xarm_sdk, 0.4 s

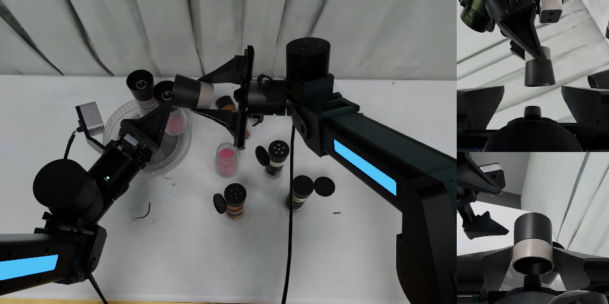R 491 61 231, 14 97 -19, 97 -9 25, 51. L 438 118 247, 85 -53 2, 23 34 -91, 79. Camera 149 1 719, 44 2 -90, 3 -100 -1
right.set_servo_cartesian([490.9, 61.3, 231.3, 127.9, -71.8, 135.6])
right.set_gripper_position(514)
left.set_servo_cartesian([437.9, 117.6, 247.3, -88.4, 24.2, -121.1])
left.set_gripper_position(803)

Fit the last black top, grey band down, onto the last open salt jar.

right.set_servo_cartesian([485.9, 67.5, 238.4, 125.8, -73.2, 139.4])
right.set_gripper_position(324)
left.set_servo_cartesian([437.8, 117.7, 247.1, -88.5, 24.1, -121.1])
left.set_gripper_position(812)
